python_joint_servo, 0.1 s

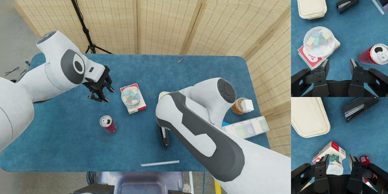R joints 16 -9 4 -148 41 149 49, 444 -50 198, 14 40 -91, -95 31 0, 41. L joints -10 2 13 -131 -28 122 81, 487 196 195, -10 -39 -92, -96 28 -1, 41. Camera 209 17 840, 40 1 -92, 9 -100 2
right.servo_j([0.277, -0.155, 0.075, -2.586, 0.721, 2.603, 0.861])
right.gripper.move(0.041)
left.servo_j([-0.170, 0.040, 0.220, -2.280, -0.481, 2.132, 1.421])
left.gripper.move(0.041)

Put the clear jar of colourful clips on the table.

right.servo_j([0.323, -0.012, 0.090, -2.504, 0.921, 2.692, 0.746])
right.gripper.move(0.042)
left.servo_j([-0.153, 0.217, 0.221, -2.115, -0.569, 2.032, 1.532])
left.gripper.move(0.042)
